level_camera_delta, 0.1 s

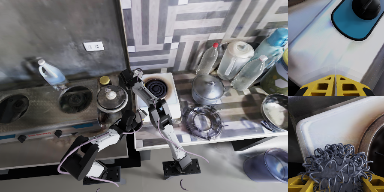R -61 870 640, 20 76 62, 96 -2 -29, 39. L -43 897 391, 50 62 60, 67 16 -72, 0. Camera 978, -2 85 53, 100 3 0

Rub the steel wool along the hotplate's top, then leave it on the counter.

R500498500501500500491 L499505499498500501500
